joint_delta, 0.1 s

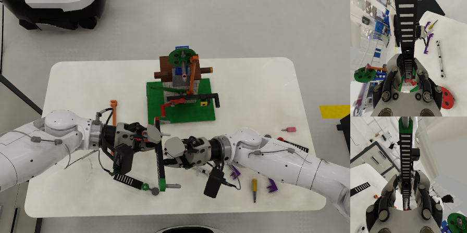R joints -34 -58 -2 -82 -80 13 -61, 352 62 254, -15 93 33, 54 -20 81, 39. L joints -13 -43 50 -89 72 4 60, 402 89 228, -8 -97 -24, -54 24 -81, 25. Camera 186 53 897, 39 -2 -92, -6 -100 0

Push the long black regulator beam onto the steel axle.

R501494501494499502511501 L500500500500500500500475
